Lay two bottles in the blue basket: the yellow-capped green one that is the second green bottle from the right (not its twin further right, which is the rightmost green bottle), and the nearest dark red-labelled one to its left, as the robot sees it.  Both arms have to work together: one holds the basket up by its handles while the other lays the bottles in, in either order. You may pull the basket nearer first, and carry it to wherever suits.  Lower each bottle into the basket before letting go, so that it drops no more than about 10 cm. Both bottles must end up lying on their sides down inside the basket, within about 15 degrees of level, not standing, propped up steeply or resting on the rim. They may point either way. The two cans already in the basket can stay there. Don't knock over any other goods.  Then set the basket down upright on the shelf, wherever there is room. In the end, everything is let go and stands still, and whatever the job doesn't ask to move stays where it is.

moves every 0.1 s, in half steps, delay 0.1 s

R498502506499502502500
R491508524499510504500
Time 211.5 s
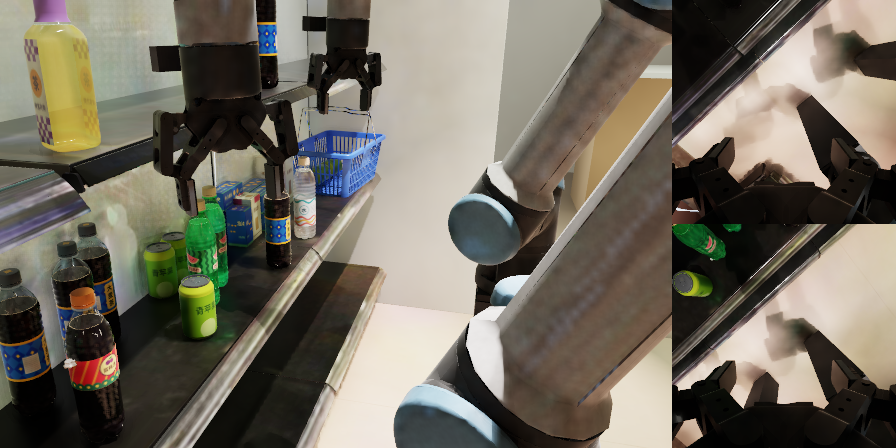C521 R502544509497600501582502557085 L473550388504600497583498555085

R479516550500522510500
R471528585499538517500
R463540623498554524500
R465550661499570533500
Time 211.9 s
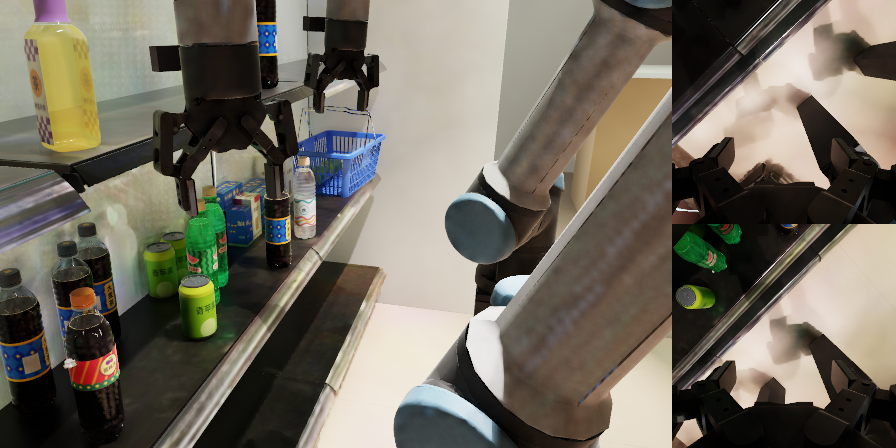C521 R500545514493600502586505551085 L473550388504600497583498555085

R474558697499582538500
R492562729500592544500
R517564756503600549500
R522550703502578538500
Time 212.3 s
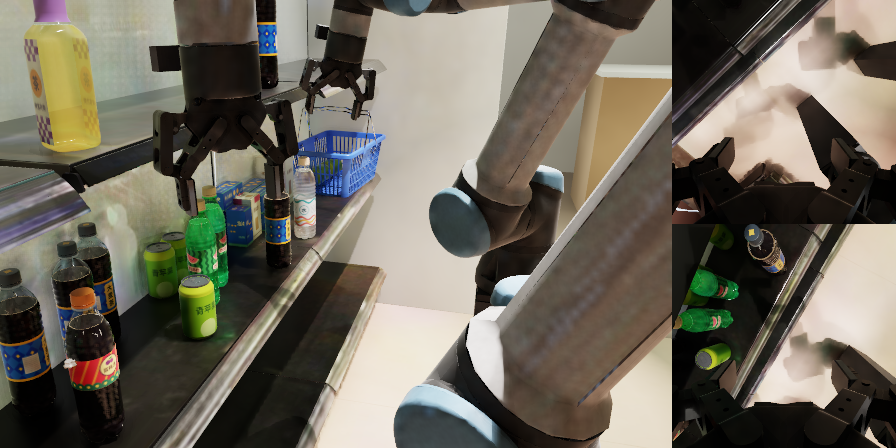C521 R496552540476597508596522517085 L473550388504600497583498555085

R548548714504582542500
R576546722507586545500
R610546740509594549500
R600538690508576540500
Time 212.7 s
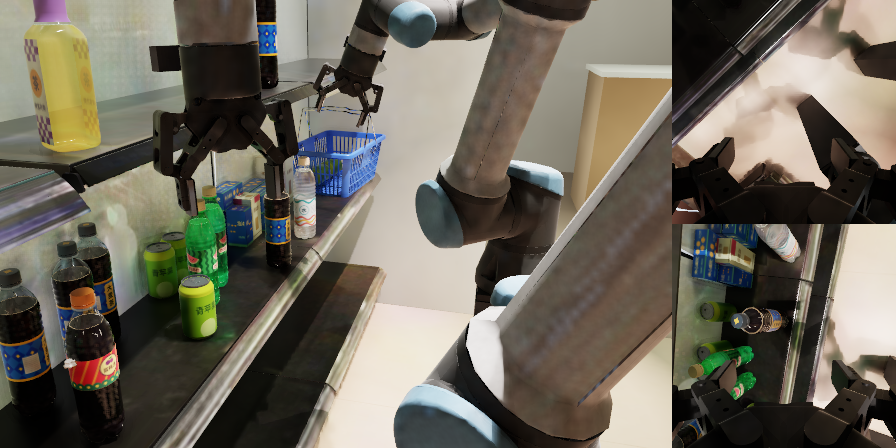C521 R501557567464591521590540484085 L473550388504600497583498555085

R627534688511580540500
R652530680514580543500
R681528679517584545500
R649522637515566536500
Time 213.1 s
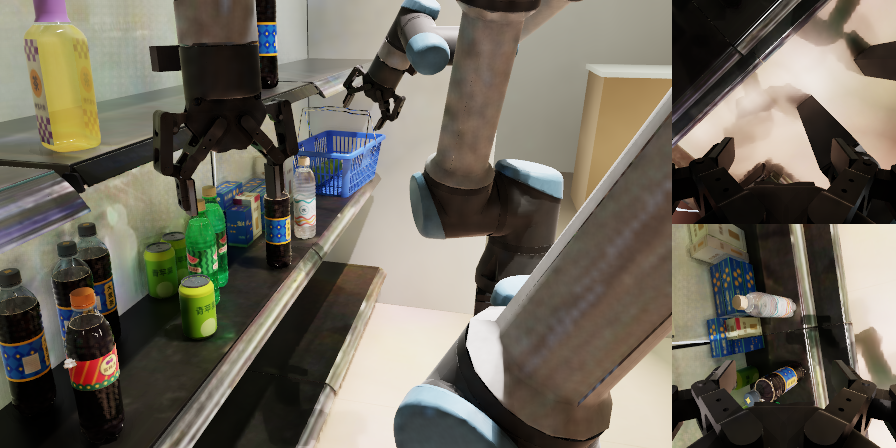C521 R514560588459584537575554462085 L473550388504600497583498555085

R663518623515566536500
R669516604516564534500
R678512593519564534500
R679510578519560531500
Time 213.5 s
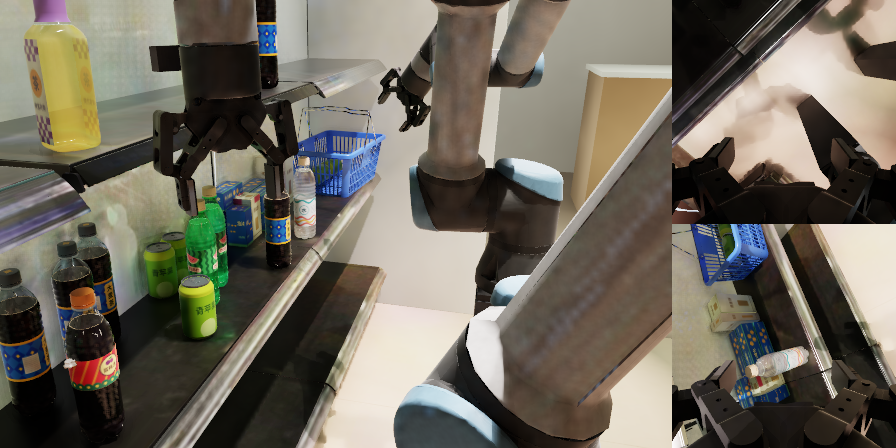C521 R534561605460574554552567447085 L473550388504600497583498555085

R665508561518554528500
R639506542515544523500
R603506526512532517500
R565506512507520511500
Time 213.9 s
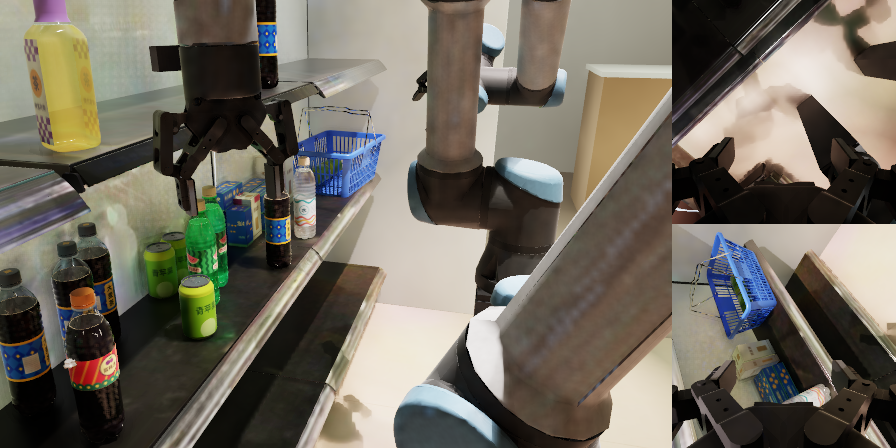C521 R554562613466564568532576444085 L473550388504600497583498555085

R537506505503512505500
R518508500500506503500
R508508499
R503508497
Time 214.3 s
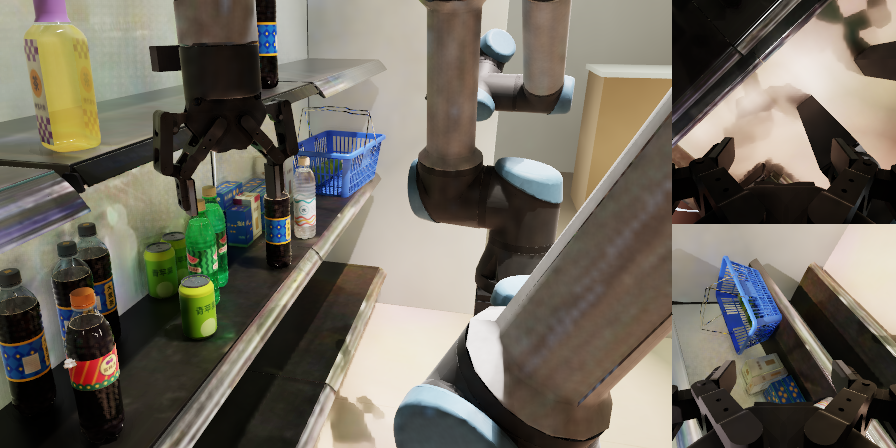C521 R560561615469561572526579444085 L473550388504600497583499555085

R501508498
R500506497
R500506497
R500506497
R500506497
R500506497
R500506497
R500506497
R501504498
hold
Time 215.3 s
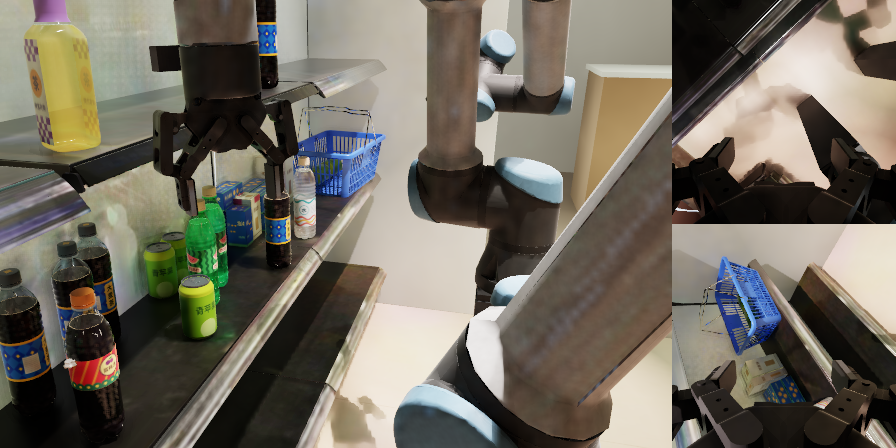C521 R560562615469562572525579444085 L473550388504600497583499555085

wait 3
R501498506
R501492521500502503500
R500484547499502504500
R497476578499504507500
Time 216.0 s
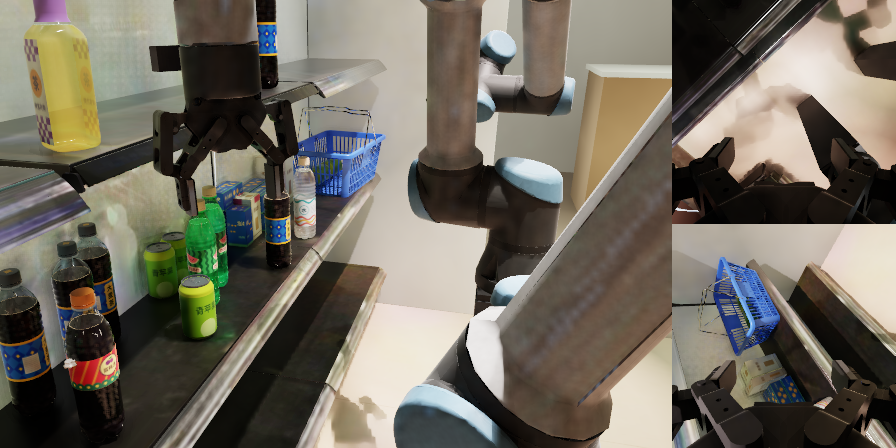C521 R561563615468562572524578443085 L473550388504600497583499555085

R494468614498506509500
R485466649497508513500
R473468683496508515500
R459478713496510517500
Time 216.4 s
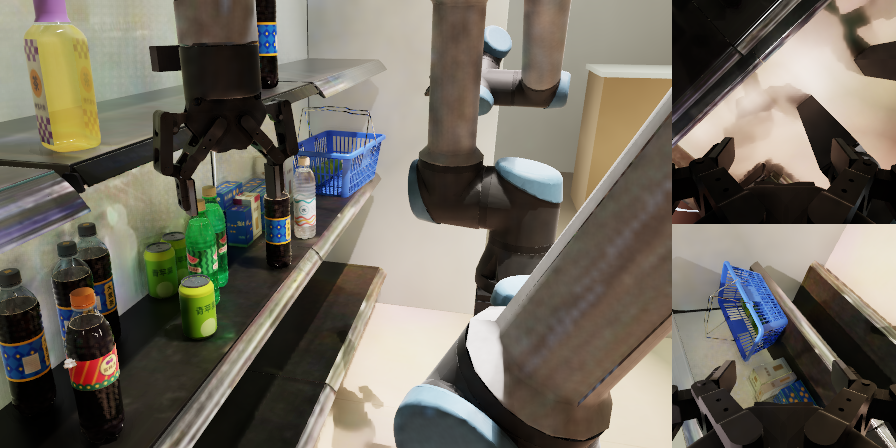C521 R560560627468562572520578441085 L473550388504600497583499555085

R440490736495510519500
R416508752495512522500
R427512697496510517500
R407528703497510519500
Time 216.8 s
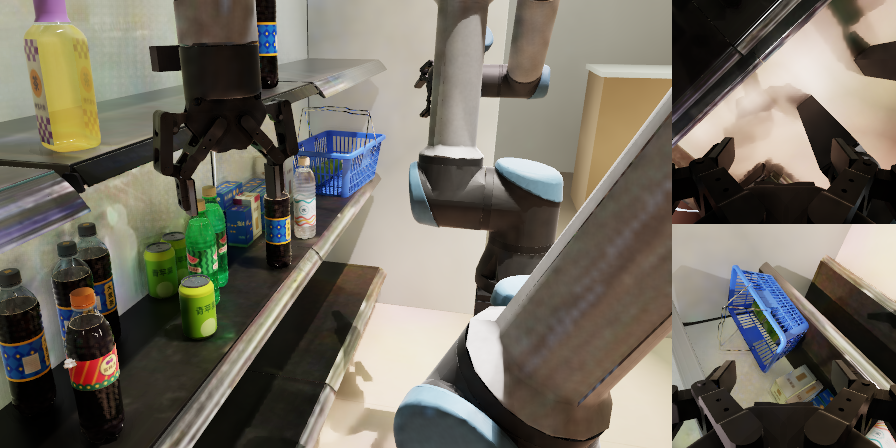C521 R553559657466561571510578438085 L473550388504600497583499555085

R383546707496510520500
R353570721496512523500
R374560676497508519500
R351578673496510520500
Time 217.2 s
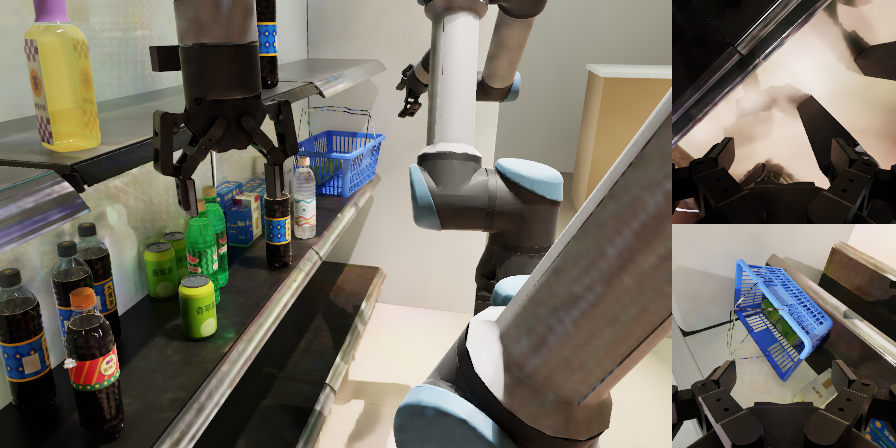C521 R542563678464560572502577436085 L473550388504600497583499555085

R331596666496510523500
R361580627497508519500
R338598626498508522500
R322614615496508523500
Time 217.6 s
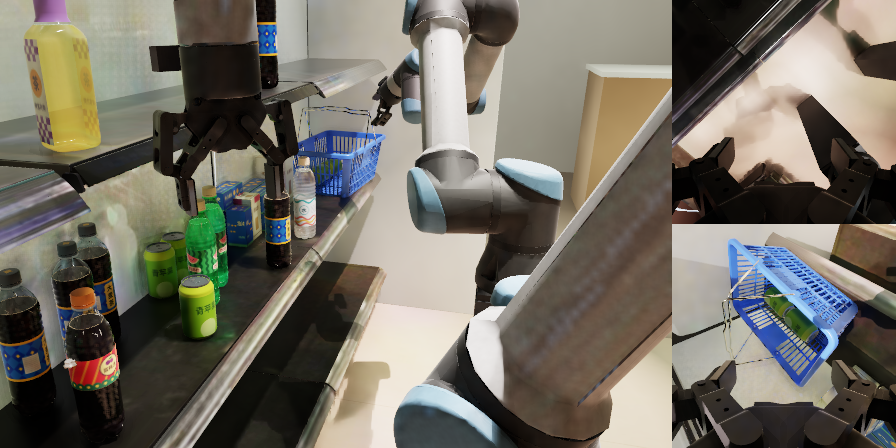C521 R523575699462558572492576435085 L473550388504600497583499555085

R301632608497510526500
R338606579496508520500
R334612565496508520500
R339612551497506519500
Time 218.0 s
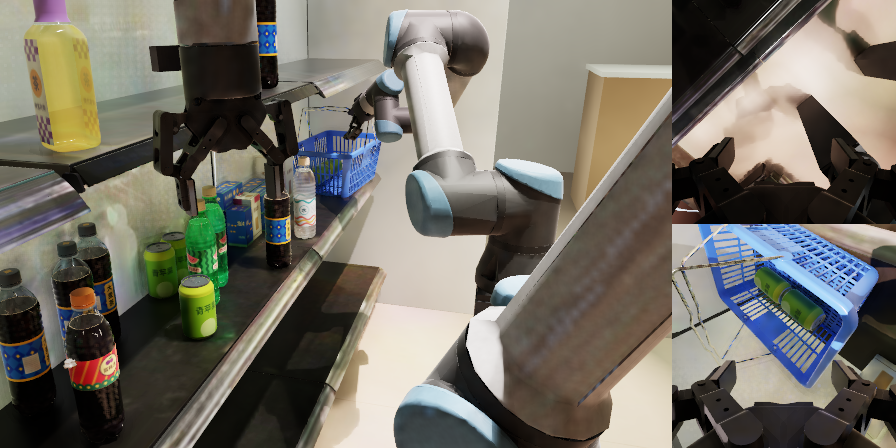C521 R502589711459555572482573434085 L473550388504600497583499555085

R337614539497506519500
R346610528497506519500
R368594518499504517500
R400570511500504513500
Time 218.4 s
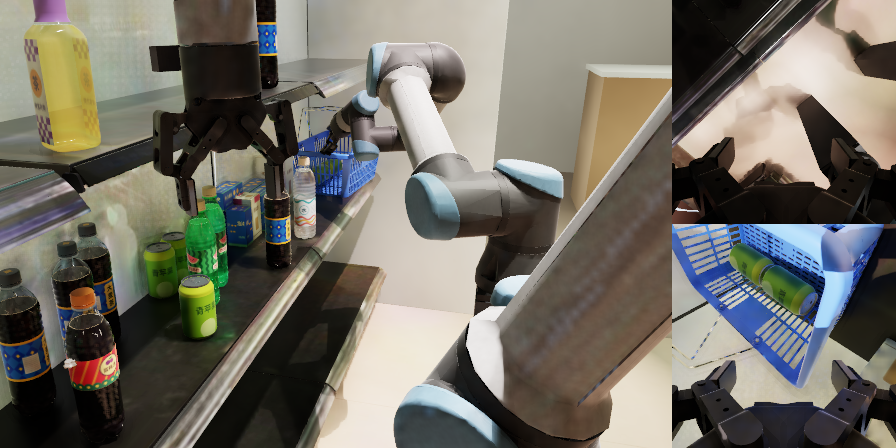C521 R484603716457553573475570433085 L473550388504600497583499555085

R434546505501502508500
R461526504
R479512501
R487504500
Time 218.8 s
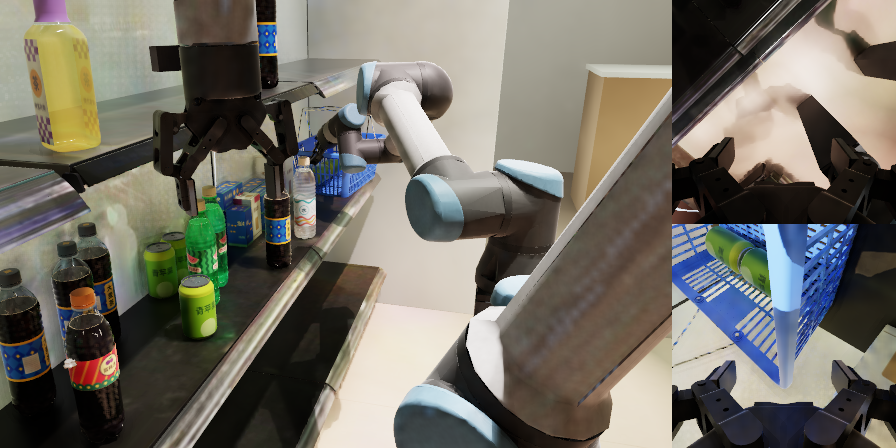C521 R477608717456552573472569434085 L473550388504600497583498555085

R492500501
R493498499
R494498501
R494498501
R494498501
R494498501
R494498501
R496498499
R497498500
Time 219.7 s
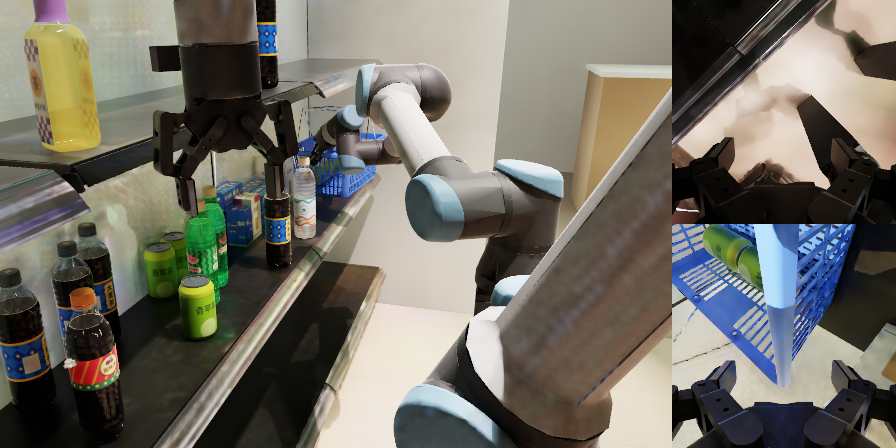C521 R476609717456552573472569434085 L473550388504600497583498555085

hold
hold
hold
R494506508500500500460
R487512515500500500460
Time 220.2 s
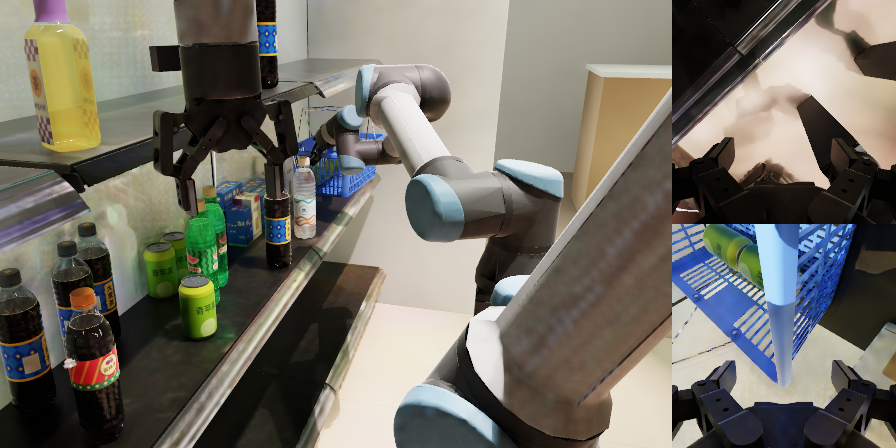C521 R476609717456552573472570434085 L473550388504600497583498555085

R481518523500500500460
R477522528
R474524531498500499473
R472526531498500499487
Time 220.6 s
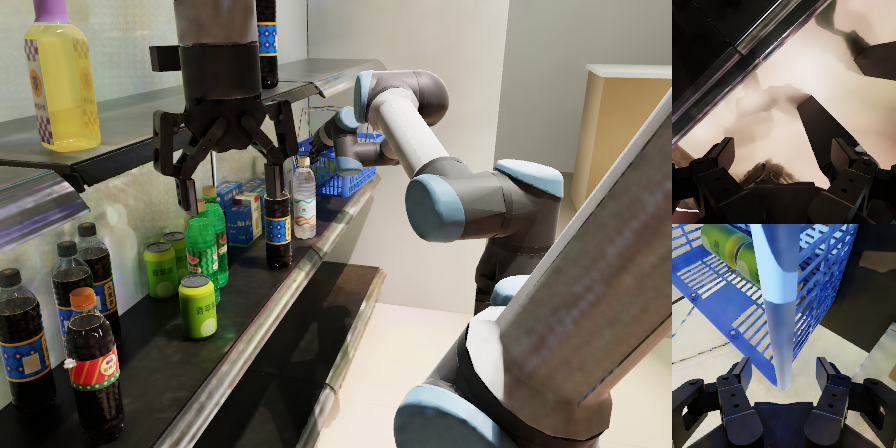C521 R474610719456551573472570434052 L473550388504600497583498555085

R472526531
R475524526
R483518520500500500460
R490512512500500500460
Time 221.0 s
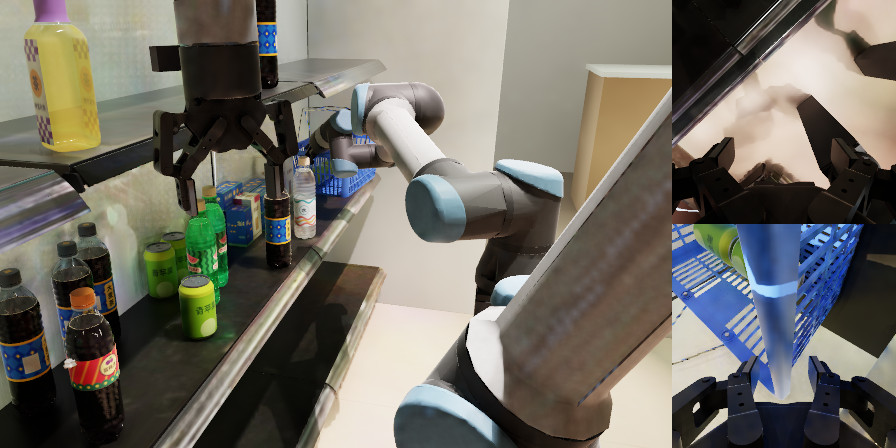C521 R470613723456552573472570434045 L473550388504600497583498555085

R495508506499500502460
R497504503
R499502502499500502468
R500502500500500500473
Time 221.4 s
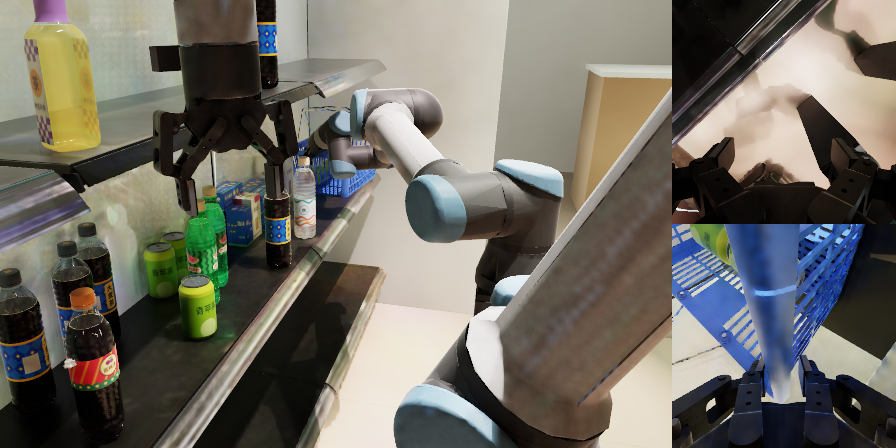C521 R470614724456552573472569434027 L473550388504600497583498555085

R500502500500500500473
R500502500500500500473
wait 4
R509502492500496500490
R517502483500490500490
R526502475498486499490
R533502470498482499490
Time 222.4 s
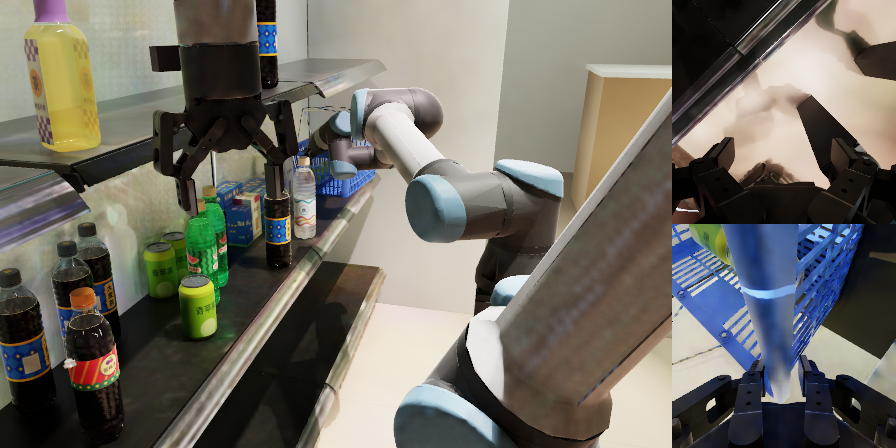C521 R470614723454551573472569434027 L473550388504600497583498555085

R538502467498482499490
R540502468500482497490
R541502466500482497490
R541502466500482497490
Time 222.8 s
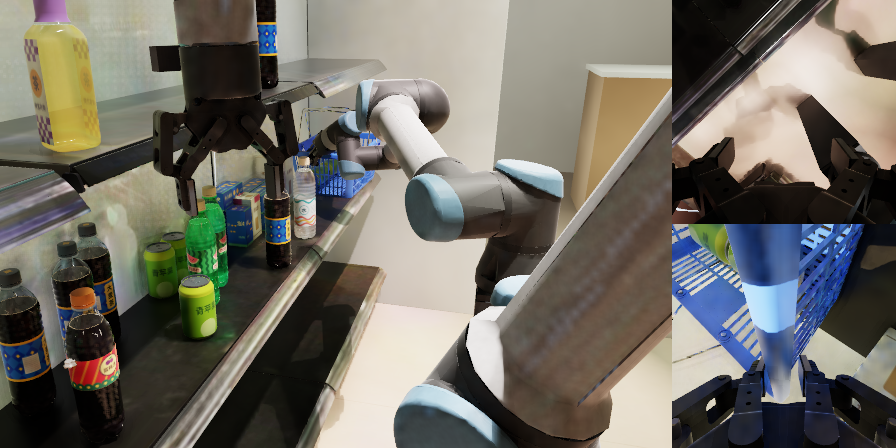C521 R473614720449551569477569432027 L473550388504600497583498555085

R542502465500480497490
R542502465498480499490
R545502465498480499490
R544502466500482500490
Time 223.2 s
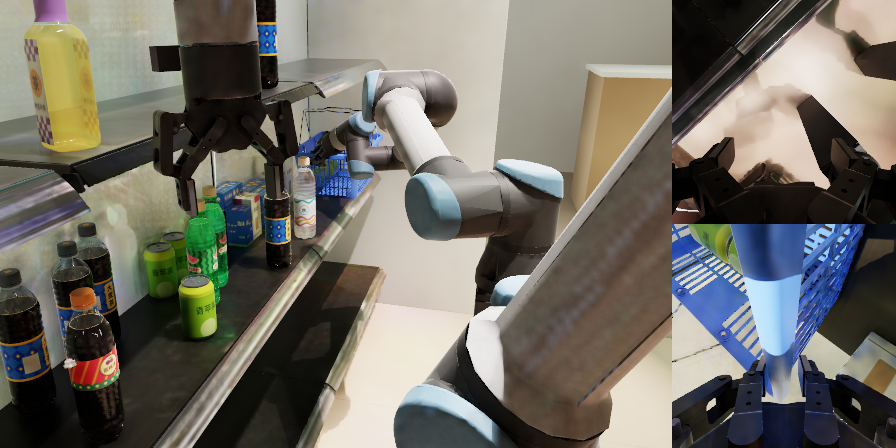C521 R477614716444552565483569430026 L473550388504600497583498555085

R544504466500482500490
R542504465501482498490
R542504465500482497490
R543504463500480497490
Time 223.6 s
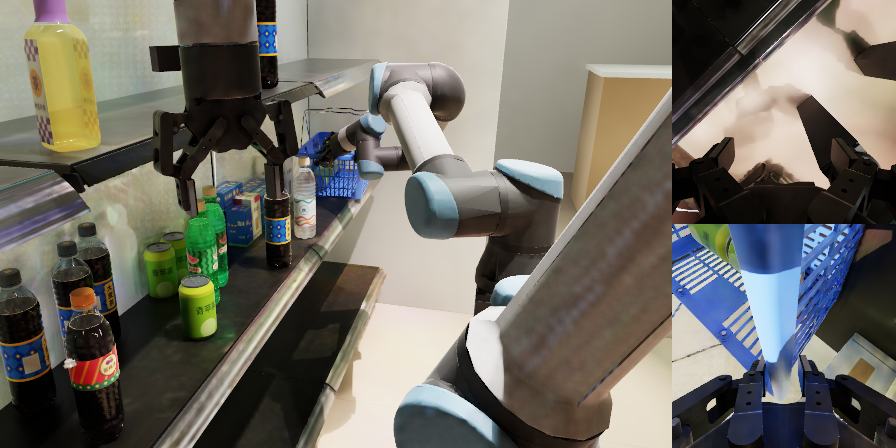C521 R482614711438551560488569429026 L473550388504600497583498555085

R545504465500480497490
R544504466498482499490
R544504466498482499490
R542504465498482499490
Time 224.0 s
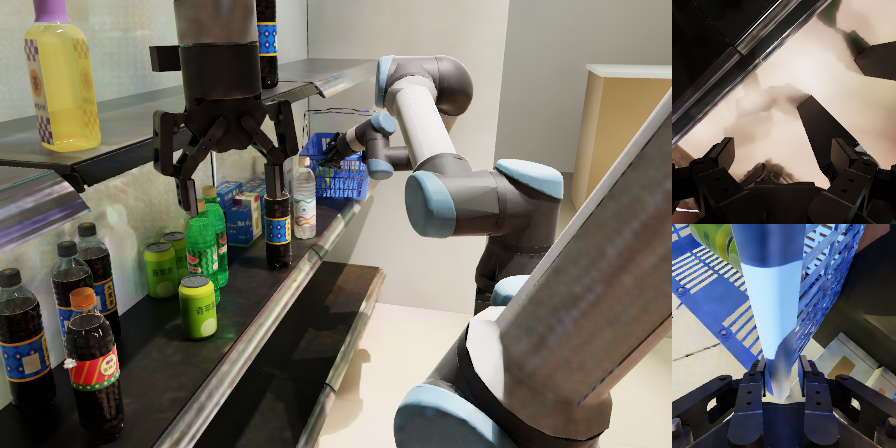C521 R486614708434551556494570428026 L473550388504600497583498555085

R543504463498482499490
R543504463498482499490
R543506463498480499490
R543506463498482499490
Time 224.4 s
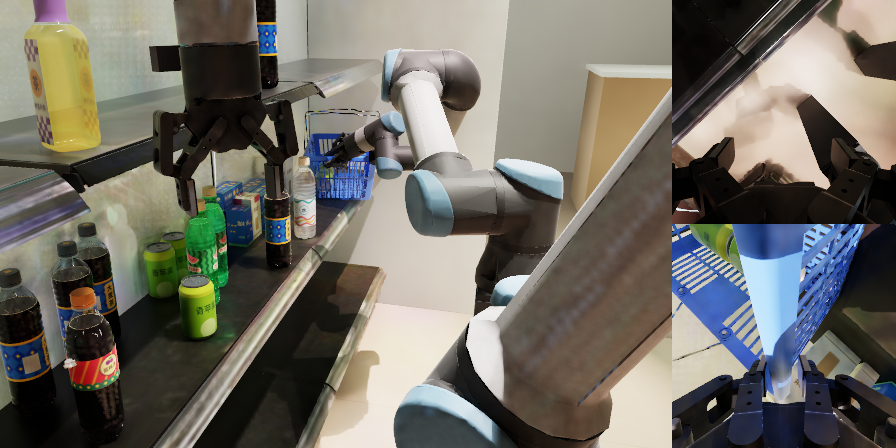C521 R491613703430551550500569428025 L473550388504600497583498555085

R543506463500482497490
R543506463500482497490
R543506463498482499490
R545508465498482499490
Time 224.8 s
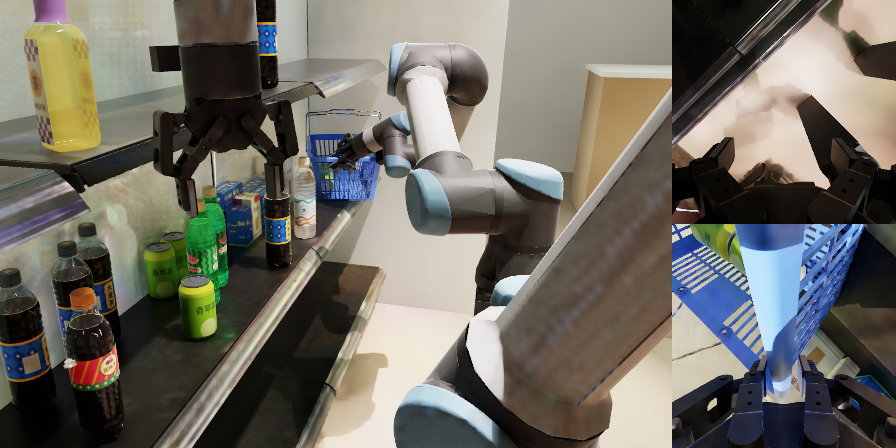C521 R495613699426551544506570429025 L473550388504600497583498555085

R545508465498480499490
R543508463498482499490
R537508471498486499490
R529508477498492499490
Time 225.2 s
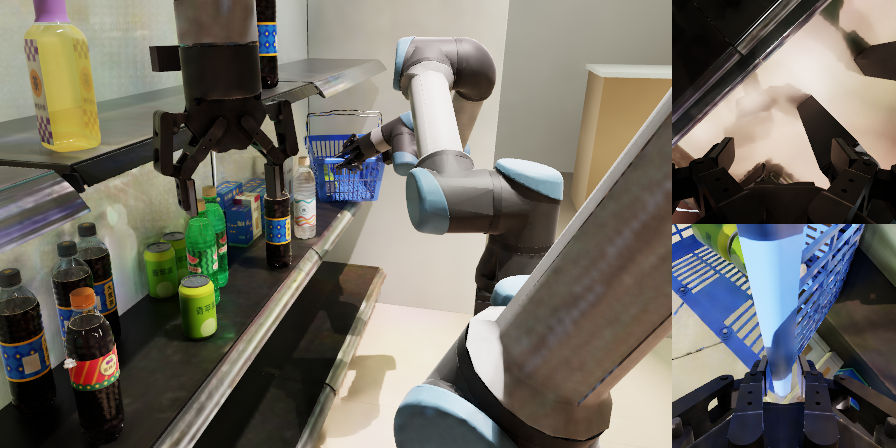C521 R499613695423551538511570429024 L473550388504600497583498555085

R521510484498496499540
R516510490498498499540
R514510493498498499540
R511510493498500499540
